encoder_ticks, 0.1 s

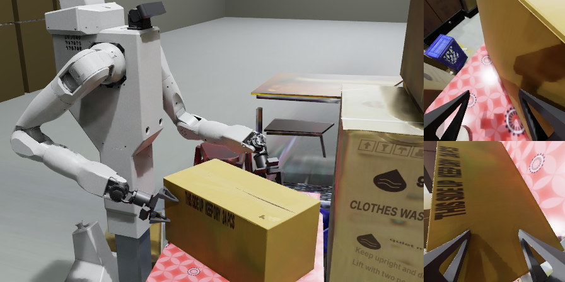R joints 51 -3 -3 121 -89 -15 -1, 298 -195 172, 90 25 -36, -34 -10 -93, 89. L joints 16 22 -29 -90 1 44 35, 624 46 199, 45 -55 -71, -78 -63 -1, 89. Camera 976 -1586 1013, -33 88 -34, 94 35 0
2624,2012,2014,3430,1036,1874,2038,89,2228,2293,1720,1021,2063,2546,2450,89

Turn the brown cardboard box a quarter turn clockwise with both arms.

2619,2010,2033,3431,1046,1878,2032,89,2244,2284,1702,1039,2057,2544,2465,89
